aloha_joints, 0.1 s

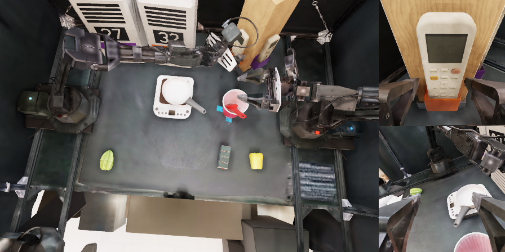R joints -13 -47 72 -28 -24 47, 32 -158 260, 5 100 -8, 93 -8 -36, 68. L joints 15 35 -14 67 20 -77, 240 -169 150, 52 -72 -46, -81 -59 1, 68. Camera -266 -15 873, 26 1 -97, 7 -100 1
[0.268, 0.611, -0.245, 1.173, 0.355, -1.336, 0.98, -0.223, -0.817, 1.248, -0.482, -0.416, 0.815, 0.99]

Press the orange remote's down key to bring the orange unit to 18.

[0.268, 0.611, -0.245, 1.174, 0.356, -1.336, 1.00, -0.223, -0.817, 1.248, -0.482, -0.416, 0.815, 0.99]
